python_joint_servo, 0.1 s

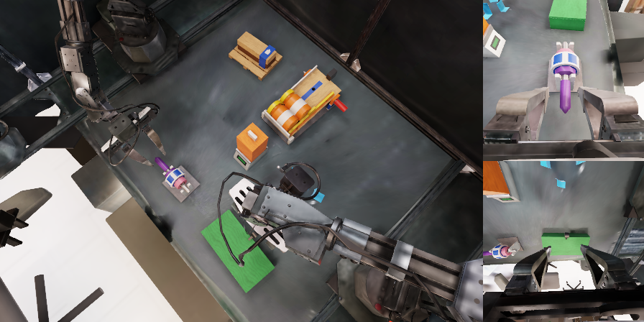R joints 21 -4 22 1 71 112, -122 -169 151, 0 -2 -100, -2 -100 2, 60. L joints -51 4 45 82 40 -122, -201 133 83, 6 -77 -63, -100 -6 -1, 36. Camera -187 -190 793, 19 22 -96, 74 -67 -1
right.servo_j([0.374, -0.068, 0.386, 0.011, 1.247, 1.959])
right.gripper.move(0.060)
left.servo_j([-0.892, 0.074, 0.784, 1.427, 0.696, -2.124])
left.gripper.move(0.036)

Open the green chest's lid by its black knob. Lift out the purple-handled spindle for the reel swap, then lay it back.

right.servo_j([0.451, -0.031, 0.496, 0.009, 1.083, 2.094])
